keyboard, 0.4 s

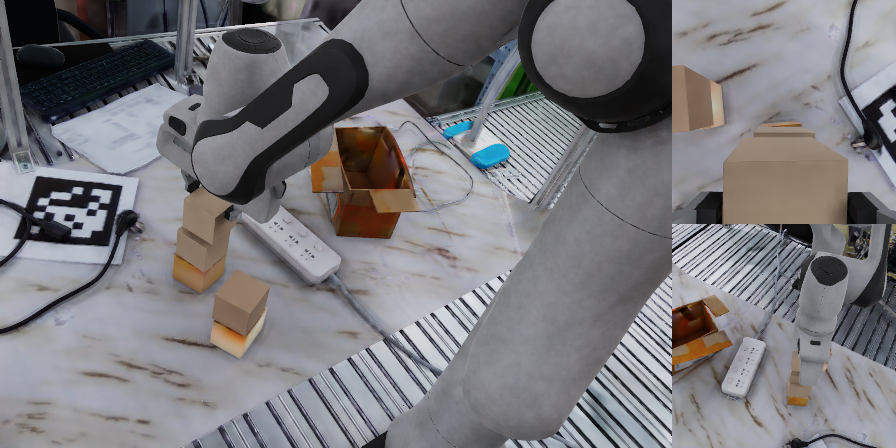R -40 624 636, -8 100 5, -87 -10 49, 61. Camera 815, 17 69 70, 97 -24 0

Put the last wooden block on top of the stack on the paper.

> x40
